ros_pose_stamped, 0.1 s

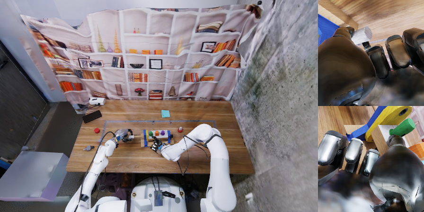R 543 51 99, 90 42 -12, 12 2 99, 27, tips 43 -149 238, 44 -186 237, 36 -146 143, 59 -145 137, 72 -151 119. L 556 223 97, 7 -46 -88, 99 16 -1, 19, tips -41 159 222, -42 192 222, -21 159 126, 2 160 127, 18 171 111. Camera -65 37 1289, 62 -3 -78, -2 -100 2
right_pose: {position: {x: 0.5428, y: 0.0512, z: 0.0993}, orientation: {x: 0.409, y: 0.625, z: 0.567, w: 0.347}}
right_gripper: {position: 0.0272}
right_thumb: {thumb_x: 0.0430, thumb_y: -0.1486, thumb_z: 0.2378}
right_index: {index_x: 0.0442, index_y: -0.1856, index_z: 0.2372}
right_middle: {middle_x: 0.0360, middle_y: -0.1458, middle_z: 0.1429}
right_ring: {ring_x: 0.0594, ring_y: -0.1454, ring_z: 0.1375}
right_little: {little_x: 0.0718, little_y: -0.1511, little_z: 0.1186}
left_pose: {position: {x: 0.5560, y: 0.2229, z: 0.0974}, orientation: {x: 0.628, y: 0.740, z: -0.159, w: 0.181}}
left_gripper: {position: 0.0186}
left_thumb: {thumb_x: -0.0410, thumb_y: 0.1594, thumb_z: 0.2218}
left_index: {index_x: -0.0425, index_y: 0.1924, index_z: 0.2218}
left_middle: {middle_x: -0.0207, middle_y: 0.1595, middle_z: 0.1264}
left_ring: {ring_x: 0.0018, ring_y: 0.1600, ring_z: 0.1266}
left_little: {little_x: 0.0181, little_y: 0.1714, little_z: 0.1111}

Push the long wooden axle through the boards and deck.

right_pose: {position: {x: 0.5429, y: 0.0511, z: 0.0993}, orientation: {x: 0.410, y: 0.625, z: 0.567, w: 0.347}}
right_gripper: {position: 0.0000}
right_thumb: {thumb_x: 0.0431, thumb_y: -0.1485, thumb_z: 0.2378}
right_index: {index_x: 0.0442, index_y: -0.1854, index_z: 0.2371}
right_middle: {middle_x: 0.0359, middle_y: -0.1459, middle_z: 0.1427}
left_pose: {position: {x: 0.5564, y: 0.2142, z: 0.0966}, orientation: {x: 0.628, y: 0.740, z: -0.160, w: 0.181}}
left_gripper: {position: 0.0000}
left_thumb: {thumb_x: -0.0412, thumb_y: 0.1589, thumb_z: 0.2220}
left_index: {index_x: -0.0423, index_y: 0.1919, index_z: 0.2217}
